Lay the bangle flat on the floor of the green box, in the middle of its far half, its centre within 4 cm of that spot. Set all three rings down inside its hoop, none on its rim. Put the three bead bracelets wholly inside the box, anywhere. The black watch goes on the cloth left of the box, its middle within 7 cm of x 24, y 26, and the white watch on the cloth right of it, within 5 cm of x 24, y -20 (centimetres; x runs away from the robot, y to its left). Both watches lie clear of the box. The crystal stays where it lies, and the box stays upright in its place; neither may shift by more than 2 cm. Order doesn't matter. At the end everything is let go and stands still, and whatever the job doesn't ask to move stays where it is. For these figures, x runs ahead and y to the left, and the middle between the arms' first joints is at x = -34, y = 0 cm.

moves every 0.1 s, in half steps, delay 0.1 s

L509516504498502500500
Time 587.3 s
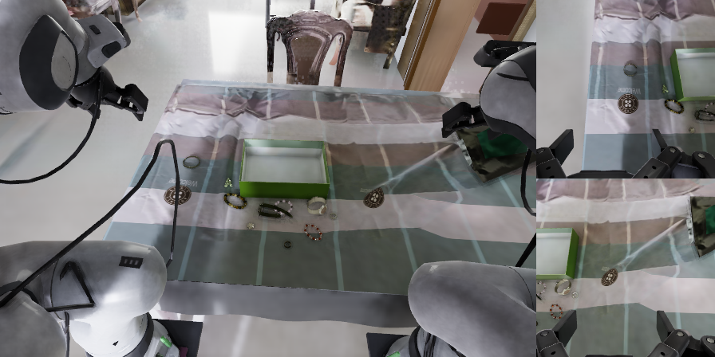C546 R605606387500588547600502496088e582560238 L426606398502589545600501494088e433558248

L518534507496504501500
L531558515492506501500
L544574520490508502500
L542564521492506501500
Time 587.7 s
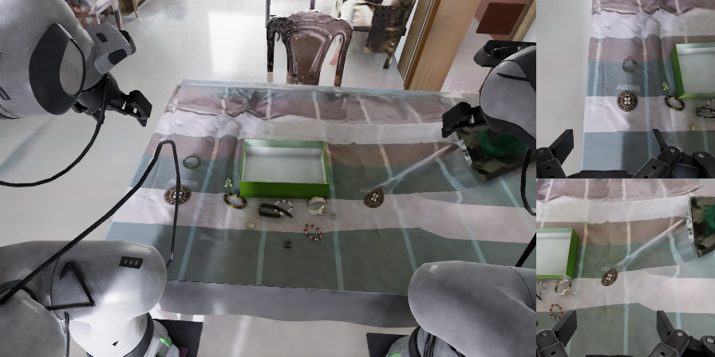C546 R605606387500588547600502496088e582560238 L427610398502590543600501493088e433556249

L547566522492506499500
L549568523492506499500
L544558520493504497500
L549564521491504498500
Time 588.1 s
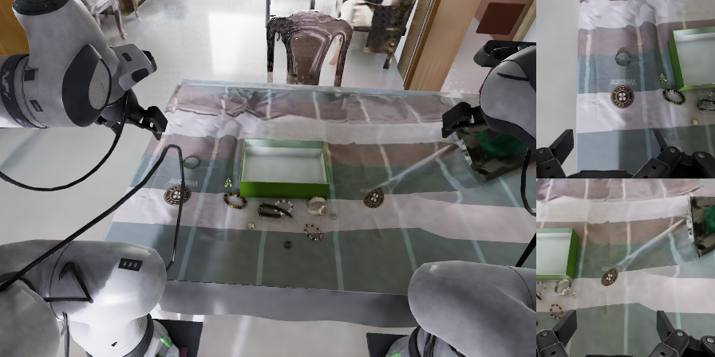C546 R605606387500588547600502496088e582560238 L433622401502593538599503488088e432550256

L551568523491504498500
L546558520491504498500
L549566521491504498500
L551570523491504498500
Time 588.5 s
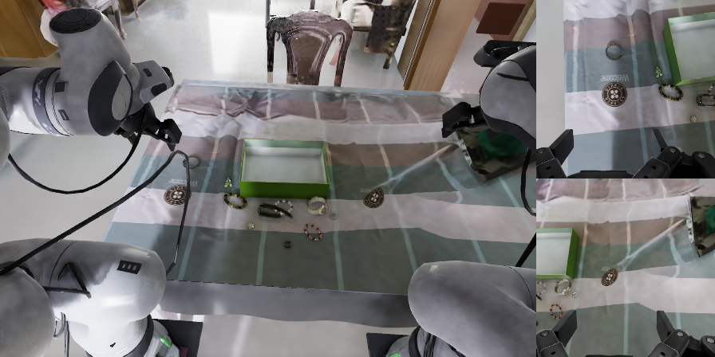C546 R605606387500588547600502496088e582560238 L437630403502594534599503485088e431545263

L544560520492502499500
L548566519492502499500
L551570521490504500500
L546560520491502498500
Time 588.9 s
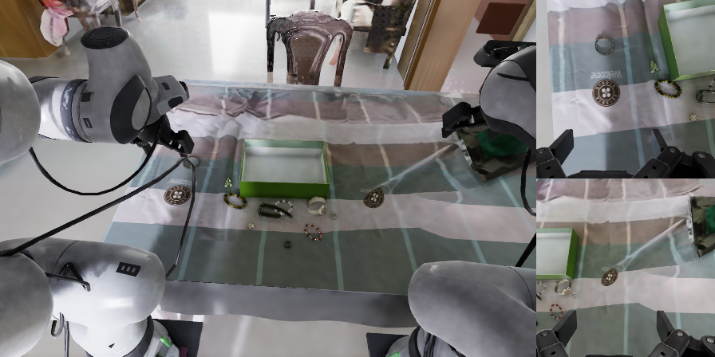C546 R605606387500588547600502496088e582560238 L443641405502596529598503481088e431539274

L549566521489504498500
L552568527489504498500
L546556526491502498500
L550562529491502498500
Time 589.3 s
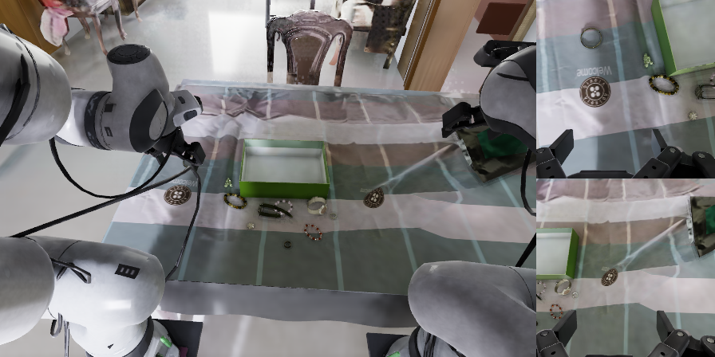C546 R605606387500588547600502496088e582560238 L449652406503597524597503477088e432534286

L553568531490504500500
L548558528492502499500
L550564529490502500500
L553570531490504500500
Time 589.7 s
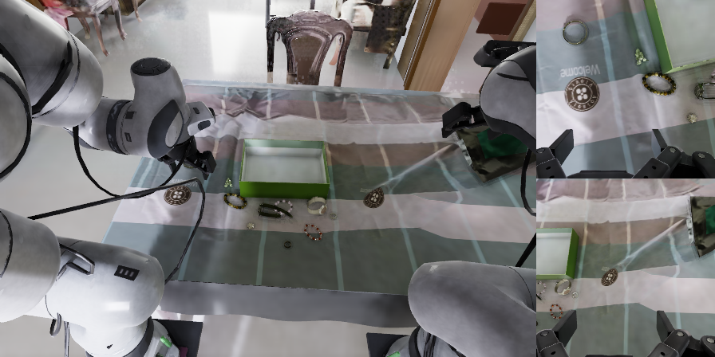C546 R605606387500588547600502496088e582560238 L453660408503598520597503475088e434531298

L546560528492502499500
L548564528492502499500
L548564528492502499500
L546560526492504499500
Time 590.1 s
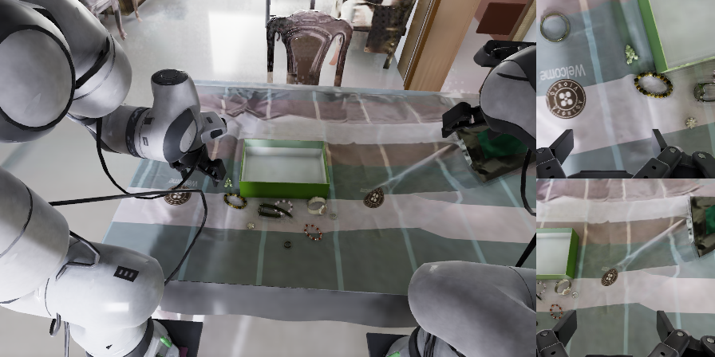C546 R605606387500588547600502496088e582560238 L459671411503599515596502472088e437531314

L535544524494502499500
L531536523
L528530521496500501500
L528526517
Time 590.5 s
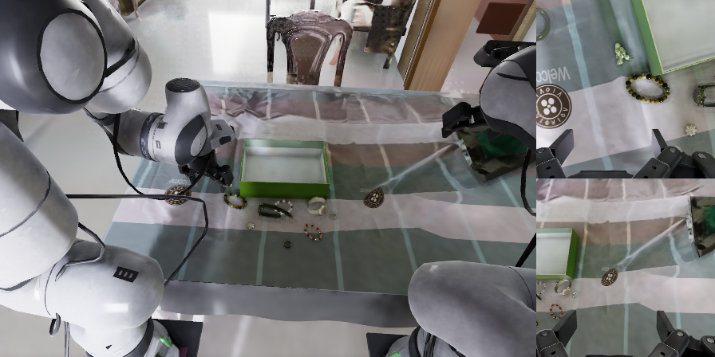C546 R605606387500588547600502496088e582560238 L463678413503599511595501470088e439532324

L526524518498502500500
L523520516
L521518514
L519516515498500500500
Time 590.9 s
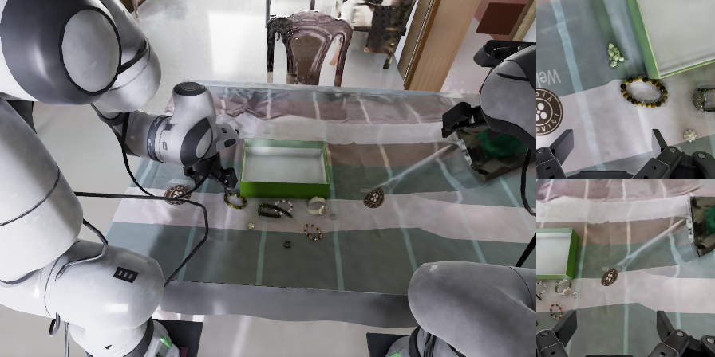C546 R605606387500588547600502496088e582560238 L465682414503600509595500469088e441534330

L519514513
L519512513
L516508511
L514504510
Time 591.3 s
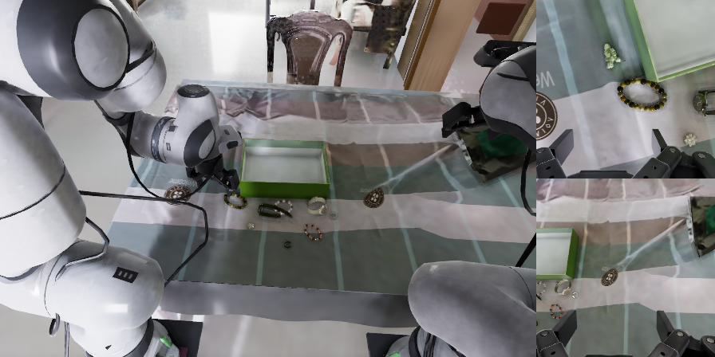C546 R605606387500588547600502496088e582560238 L467684414503600508595500468088e441535333

L512500510
L510498508
L510496508
L509498506
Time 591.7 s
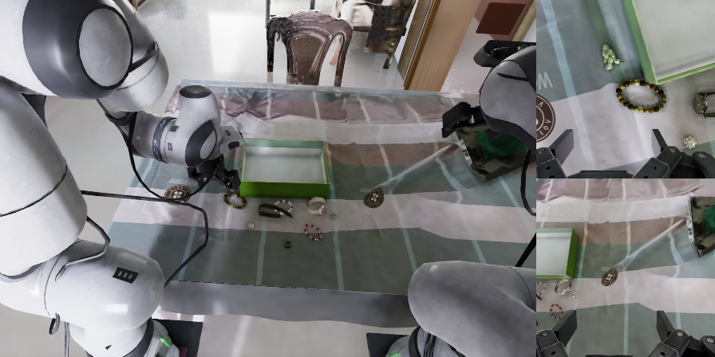C546 R605606387500588547600502496088e582560238 L467685415503600508595500468088e442535334

L505498503
hold
hold
hold
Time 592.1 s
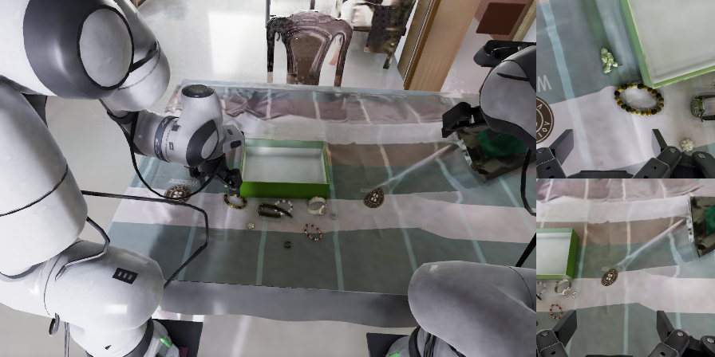C546 R605606387500588547600502496088e582560238 L468684415503600508595500469088e442535334

hold
L505512513500502500460
L509524529500502500460
L513542538498502500460
L514552540498500500460
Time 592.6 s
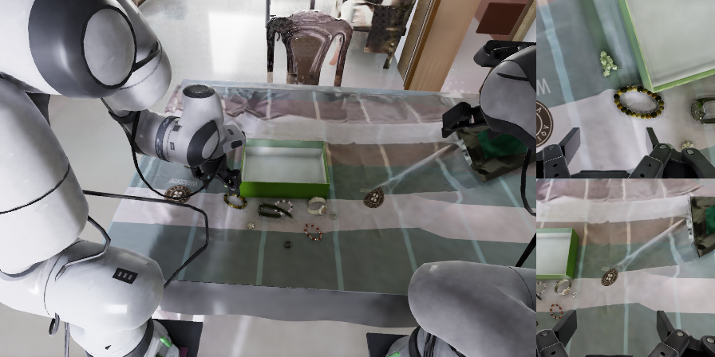C546 R605606387500588547600502496088e582560238 L469685417503600509595500468072e442536337

L513554536498500500463
L507544527498500500472
L504536520500500500481
L501528516500500500490
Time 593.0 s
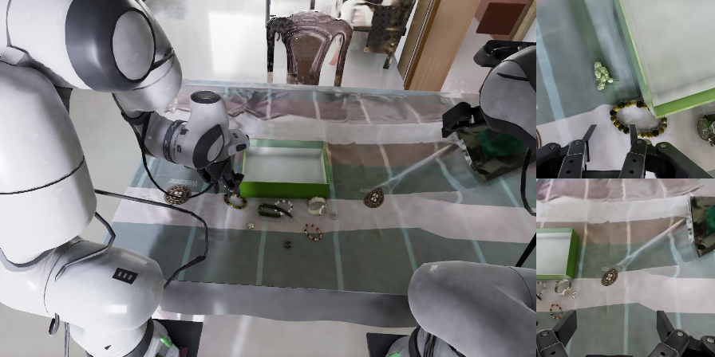C546 R605606387500588547600502496088e582560238 L471692421503600508595500468036e444540345

L500522510
L498520509
L497516507
L497514507
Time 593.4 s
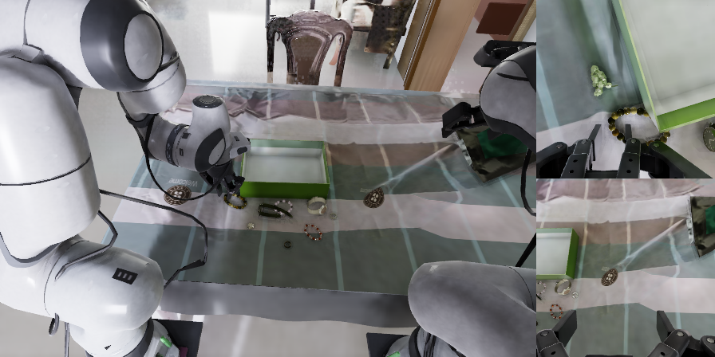C546 R605606387500588547600502496088e582560238 L472696423503600508595499468030e445542349

L497512507
L497512505
L497510505
L497508505
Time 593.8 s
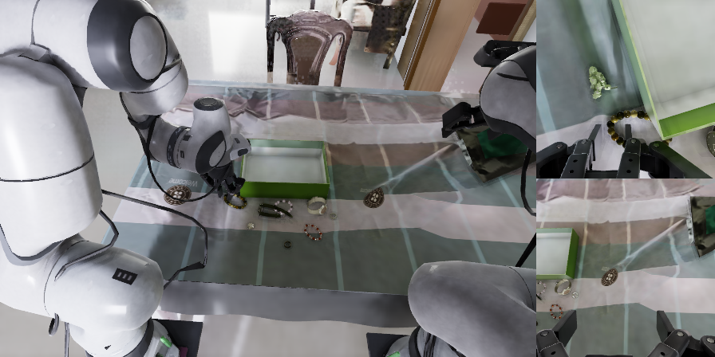C546 R605606387500588547600502496088e582560238 L472698423503600508595499468030e445543351

L497508505
L495506505
L494506503
L494504503
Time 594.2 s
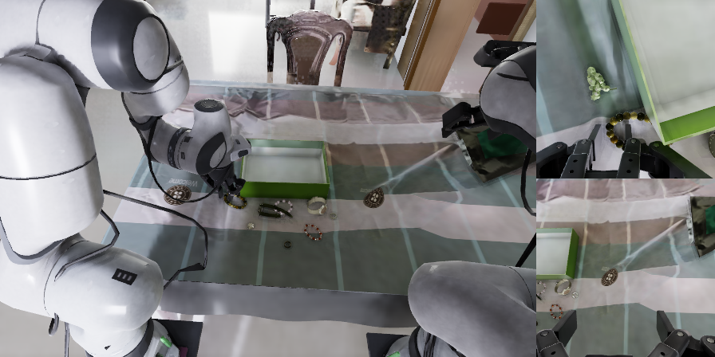C546 R605606387500588547600502496088e582560238 L472699423503600508595499468030e446544352

L494502503
L496502503
L496500503
hold
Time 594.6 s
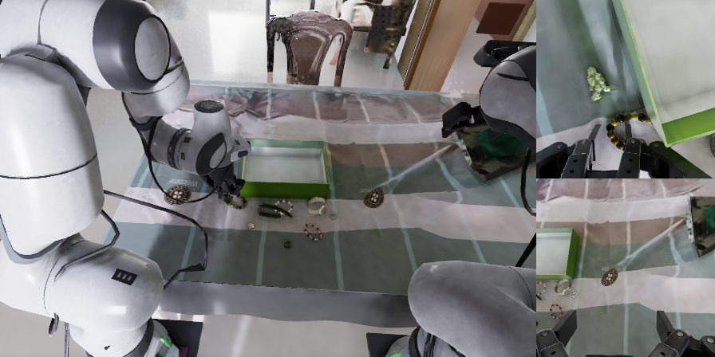C546 R605606387500588547600502496088e582560238 L472699423503600508595499468030e446544352

hold
hold
hold
hold
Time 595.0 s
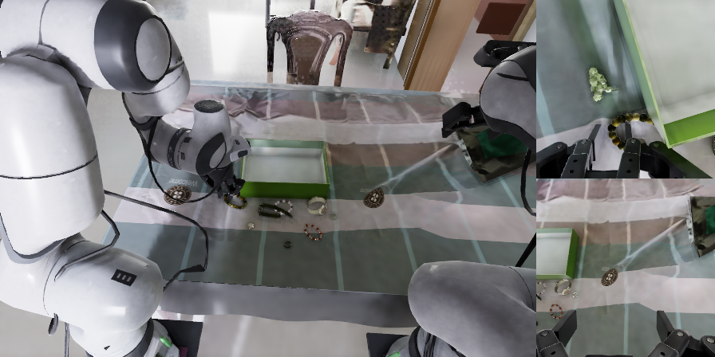C546 R605606387500588547600502496088e582560238 L472699424503600508595500468030e446544352

L500500500500500500469
L500500500500500500469
L500500500500500500472
L500500500500500500481
